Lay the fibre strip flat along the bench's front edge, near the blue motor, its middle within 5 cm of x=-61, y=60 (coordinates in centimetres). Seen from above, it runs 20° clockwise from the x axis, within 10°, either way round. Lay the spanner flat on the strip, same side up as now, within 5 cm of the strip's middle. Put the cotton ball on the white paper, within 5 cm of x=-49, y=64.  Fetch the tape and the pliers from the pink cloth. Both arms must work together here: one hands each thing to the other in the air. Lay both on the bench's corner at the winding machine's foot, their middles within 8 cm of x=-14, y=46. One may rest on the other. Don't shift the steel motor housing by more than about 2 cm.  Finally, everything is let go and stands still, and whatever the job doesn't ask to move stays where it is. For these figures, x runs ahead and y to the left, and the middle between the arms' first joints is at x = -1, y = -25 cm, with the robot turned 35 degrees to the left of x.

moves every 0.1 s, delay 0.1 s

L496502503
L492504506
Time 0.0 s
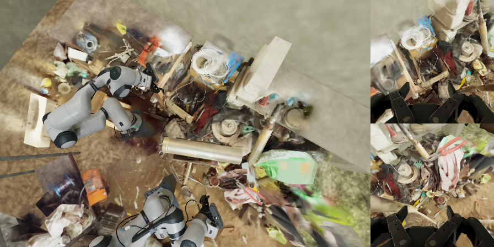C581 R546752162543588519542499409089e404705110 L457749356544587521544500410089e331704271

L482508516499500502500
L471512524499501503500
L472511524500501503500
L468513525499501504500
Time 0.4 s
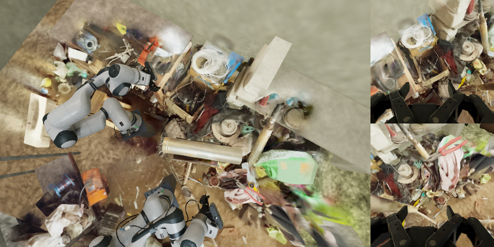C581 R546752162543588519542499409089e404705110 L452752361543588520543499410089e331704270

L465514526499501505500
L461516529499501505500
L469512523500500505500
L468513523499501505500
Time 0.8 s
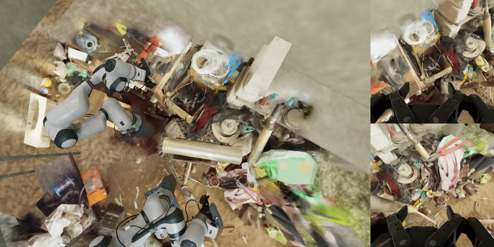C581 R546752162543588519542499409089e404705110 L443755368541589519543499410089e332704269

L466514524499501505500
L462517529499501506500
L469513523499501505500
L468513524499501505500
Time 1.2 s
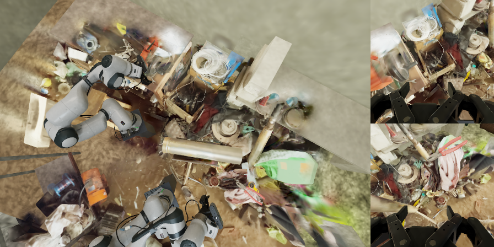C581 R546752162543588519542499409089e404705110 L436759374539590518543499410089e333703269

L466512526499501506500
L461513531499501506500
L468510525499501505500
L467510526498501505500
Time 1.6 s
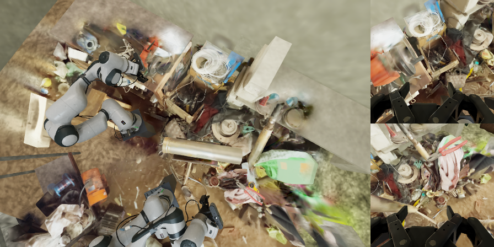C581 R546752162543588519542499409089e404705110 L428763380536592517543500410089e335701269

L466511527498501506500
L461513531498501506500
L468510526498501506500
L467511527498501506500
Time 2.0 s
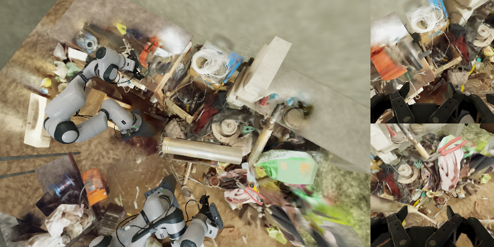C581 R546752162543588519542499409089e404705110 L418768388534593515542499409089e338697272

L465512529499501506500
L460514532499501506500
L467511526499501505500
L467511528499501505500
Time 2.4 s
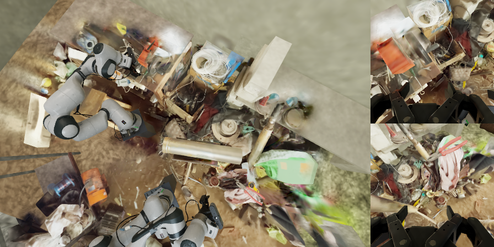C581 R546752162543588519542499409089e404705110 L411771393531594513542499409089e340694276

L466512530499501506500
L462514535499501506500
L469511529500501505500
L470512531500501505500
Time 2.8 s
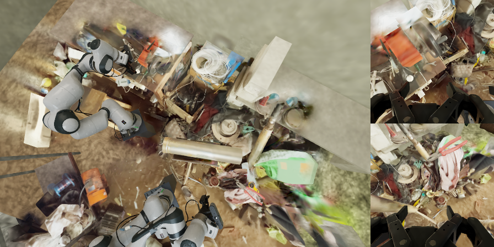C581 R546752162543588519542499409089e404705110 L400775401528595511542498409089e343690281

L470513533500502505500
L467514537500502506500
L474511530500502505500
L474512532499502505500
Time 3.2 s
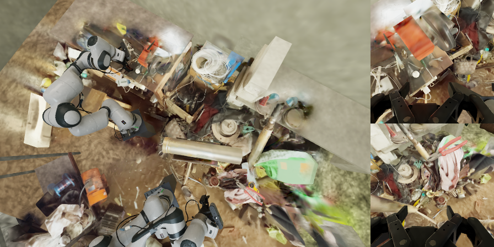C581 R546752162543588519542499409089e404705110 L392779408525596510542499409089e346686288

L474513535499502506500
L470515540499502506500
L477511533500502505500
L476512534499502505500
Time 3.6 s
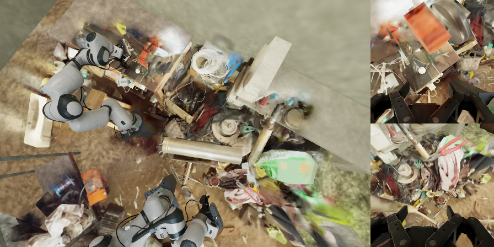C581 R546752162543588519542499409089e404705110 L384784416521597509541500409089e349683296

L476512536499501504500
L473514540499501504500
L479511533499501503500
L478511534499501504500
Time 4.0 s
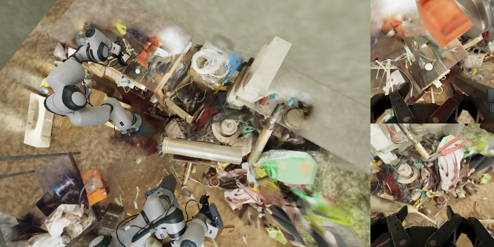C581 R546752162543588519542499409089e404705110 L378787423519598508540500409089e353681305

L477511536499501504500
L473513541499501505500
L477510534500501505500
L478507531500501506500e535498535
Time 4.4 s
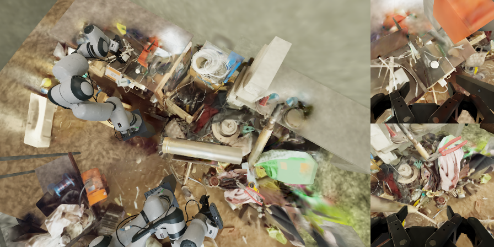C581 R546752162543588519542499409089e404705110 L372792430519598506540498408089e361679316

L482502527501502507500e514502525
L480505531500502505500
L476509534500502504500
L480509528
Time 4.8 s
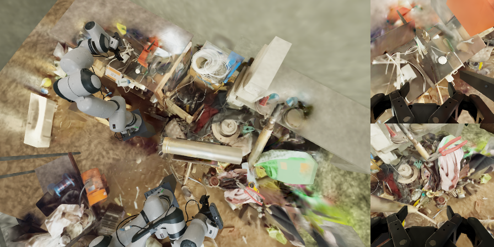C581 R546752162543588519542499409089e404705110 L363794439509599506539502408089e366680325

L482515529498500499500
L481519532497499498500
L477520537497499500500
L484517530497499499500
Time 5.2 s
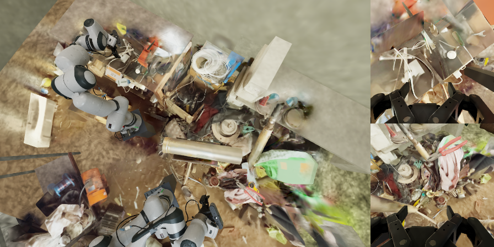C581 R546752162543588519542499409089e404705110 L356798446507600506538503408089e357685331

L483518532497500499500
L479518534497500500500
L474518538496499502500
L480515531497499502500
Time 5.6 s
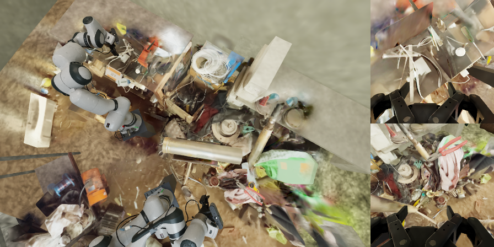C581 R546752162543588519542499409089e404705110 L350802454506600505537502407089e349692339

L479517533497499502500
L477518535497499502500e480538534
L474518536497499503500e482540535
L478515532497499502500
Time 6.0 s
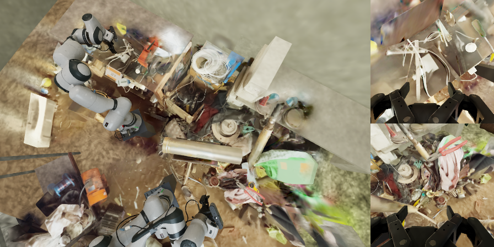C581 R546752162543588519542499409089e404705110 L343806462503600503537502407089e344699346

L480515530497499502500
L483513526497499502500
L484511524497499502500
L486509521498499502500
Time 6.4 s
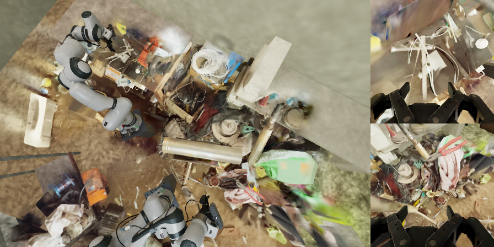C581 R546752162543588519542499409089e404705110 L339810468503600502537501407089e341706351

L487508518498499502500
L488507515498500502500
L490505512498500502500
L491504511498500502500
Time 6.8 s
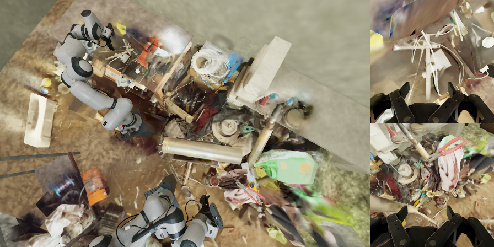C581 R546752162543588519542499409089e404705110 L336812472502600501538500407089e341710355

L491504511498500502500
L490504511498501503500
L491504510498501503500
L493503508498501502500
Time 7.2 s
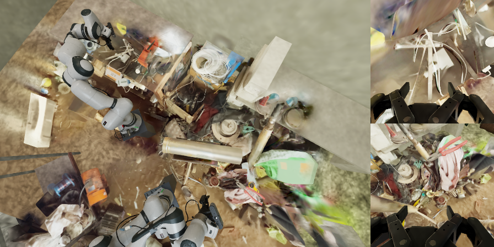C581 R546752162543588519542499409089e404705110 L335813474501600501538500408089e341712357

L495503506
L495502505
L495501504
L495501503
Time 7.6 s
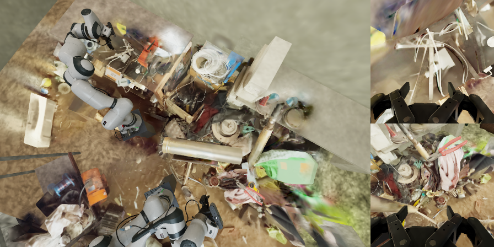C581 R546752162543588519542499409089e404705110 L334813475501600500538500408089e341714358

L496501503
L498501503
L499501502
hold
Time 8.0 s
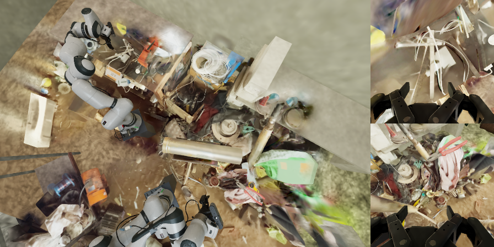C581 R546752162543588519542499409089e404705110 L333814475500600499538499407089e341715359

hold
hold
hold
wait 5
L498502498500500500460
